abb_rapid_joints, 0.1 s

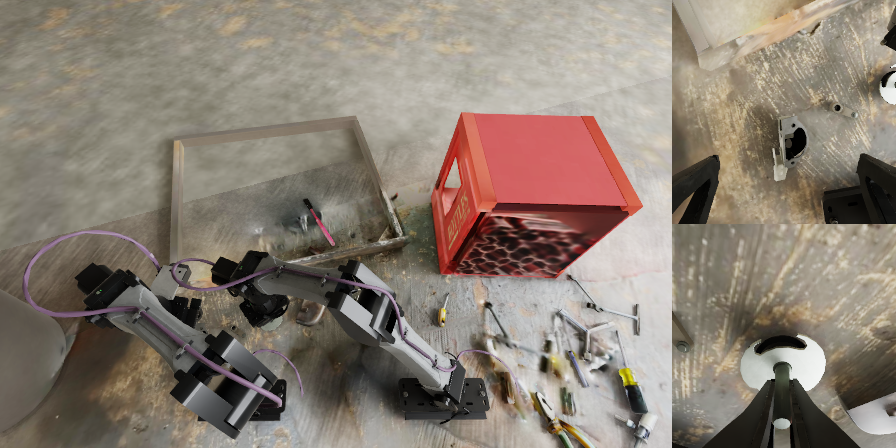R joints 66 135 111 -68 -1 29, 181 181 45, -3 -2 -100, 61 -80 0, 8. L joints 56 65 55 -72 18 65, 151 363 165, 33 -7 -94, -17 -98 1, 89. Camera -135 32 929, 56 -2 -83, -1 -100 2
T_ROB_R: MoveAbsJ [66.0,134.5,111.2,-67.8,-0.9,28.6], vmax, fine, tool0;
T_ROB_R: g_MoveTo 8.3;
T_ROB_L: MoveAbsJ [56.4,65.5,54.9,-71.7,18.0,65.0], vmax, fine, tool0;
T_ROB_L: g_MoveTo 88.8;

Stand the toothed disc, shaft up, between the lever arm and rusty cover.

T_ROB_R: MoveAbsJ [65.7,135.0,110.6,-65.9,-0.4,28.8], vmax, fine, tool0;
T_ROB_R: g_MoveTo 0.0;
T_ROB_L: g_MoveTo 89.6;
